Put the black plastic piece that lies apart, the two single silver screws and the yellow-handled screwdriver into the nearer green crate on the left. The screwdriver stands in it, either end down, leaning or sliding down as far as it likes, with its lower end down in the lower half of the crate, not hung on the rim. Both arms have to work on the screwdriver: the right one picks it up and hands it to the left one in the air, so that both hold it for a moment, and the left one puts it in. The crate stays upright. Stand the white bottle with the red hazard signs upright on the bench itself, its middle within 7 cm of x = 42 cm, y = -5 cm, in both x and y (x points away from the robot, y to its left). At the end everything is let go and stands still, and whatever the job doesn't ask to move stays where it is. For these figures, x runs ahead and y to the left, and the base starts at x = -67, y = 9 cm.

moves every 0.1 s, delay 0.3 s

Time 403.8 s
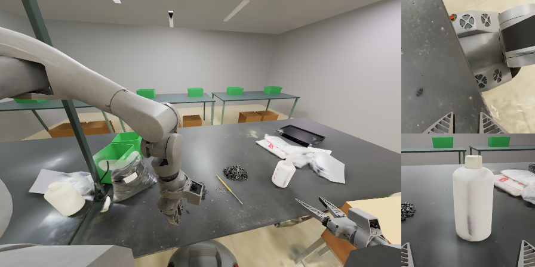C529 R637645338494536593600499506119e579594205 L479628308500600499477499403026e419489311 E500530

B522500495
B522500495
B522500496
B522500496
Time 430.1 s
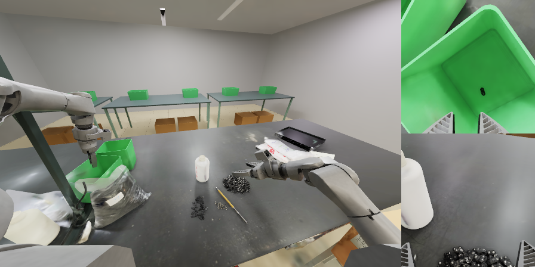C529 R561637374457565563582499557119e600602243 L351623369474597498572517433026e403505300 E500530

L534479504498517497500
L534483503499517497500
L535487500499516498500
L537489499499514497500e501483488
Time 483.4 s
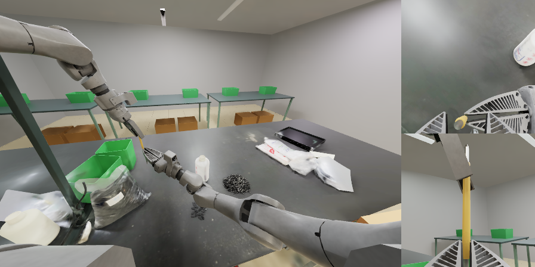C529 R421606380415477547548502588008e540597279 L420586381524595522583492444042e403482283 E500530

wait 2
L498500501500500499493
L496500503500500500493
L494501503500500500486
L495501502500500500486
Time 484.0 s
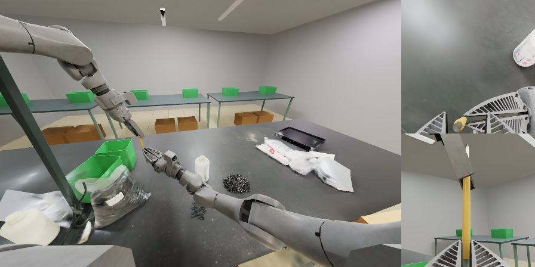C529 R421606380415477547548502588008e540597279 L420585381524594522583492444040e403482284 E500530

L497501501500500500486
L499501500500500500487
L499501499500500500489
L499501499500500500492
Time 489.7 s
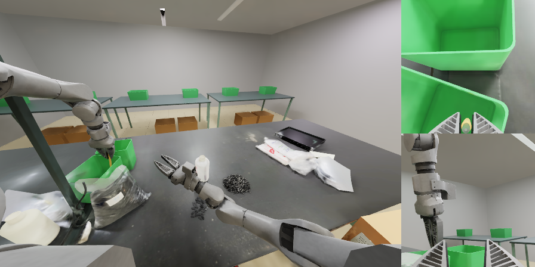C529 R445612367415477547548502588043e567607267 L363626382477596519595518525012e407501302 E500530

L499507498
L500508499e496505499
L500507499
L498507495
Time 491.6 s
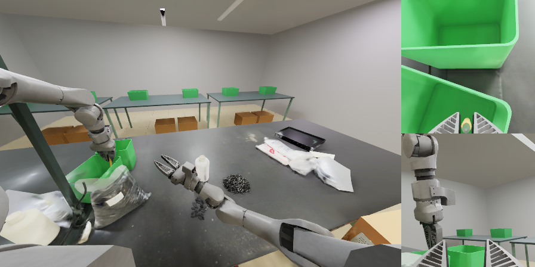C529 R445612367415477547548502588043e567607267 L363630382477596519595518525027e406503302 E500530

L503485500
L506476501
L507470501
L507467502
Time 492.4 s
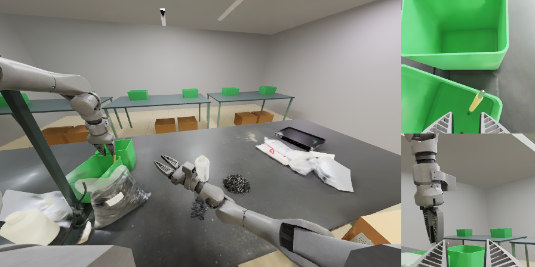C529 R445612367415477547548502588043e567607267 L366615381477596518595518524029e406496299 E500530

L501490503
L500497501
L501498501
L501499501
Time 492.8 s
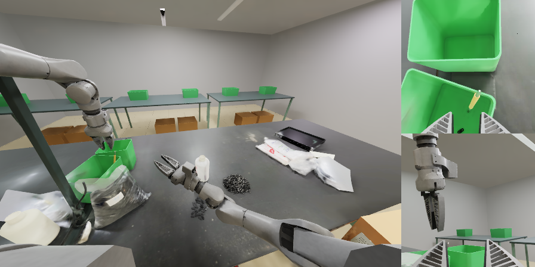C529 R445612367415477547548502588043e567607267 L367607381477596518595518524029e407492297 E500530

hold
hold
hold
hold
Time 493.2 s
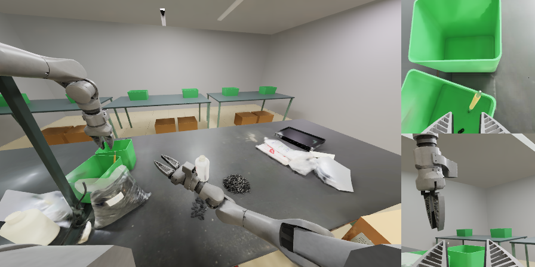C529 R445612367415477547548502588043e567607267 L367607382477596518595518524029e407492297 E500530

hold
hold
hold
hold
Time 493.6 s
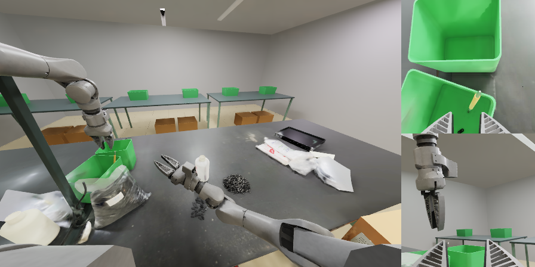C529 R445612367415477547548502588043e567607267 L367607382477596518595518525029e407492297 E500530

hold
hold
hold
hold
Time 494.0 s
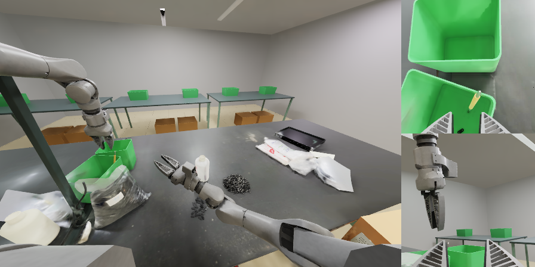C529 R445612367415477547548502588043e567607267 L367607382477596518595518525029e407492297 E500530

done
